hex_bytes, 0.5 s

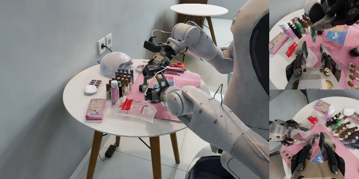R 53 429 827, -67 61 -41, -52 0 85, 13. L 67 472 784, -39 34 86, 91 0 41, 42. Camera 554, 0 51 86, 100 -1 0

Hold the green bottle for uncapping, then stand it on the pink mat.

800800800800800800FFF86780691A800800800AAA
